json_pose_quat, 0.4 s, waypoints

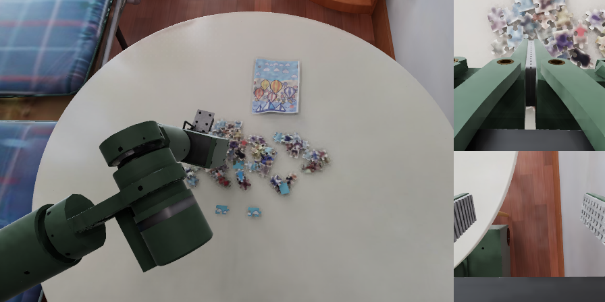R 321 -433 131, 32 1 -95, -2 -100 -2, 85. L 552 41 20, 44 -8 -90, -18 -98 0, 0. Camera 279 -48 604, 41 10 -91, 12 -99 -6
{"right": {"position": [0.321, -0.433, 0.131], "rotation": [0.008, -0.987, 0.011, -0.160], "gripper": 0.085}, "left": {"position": [0.552, 0.041, 0.020], "rotation": [0.022, 0.970, -0.086, 0.227], "gripper": 0.000}}

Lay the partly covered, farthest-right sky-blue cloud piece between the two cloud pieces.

{"left": {"position": [0.552, 0.045, 0.020], "rotation": [0.021, 0.970, -0.085, 0.225]}}
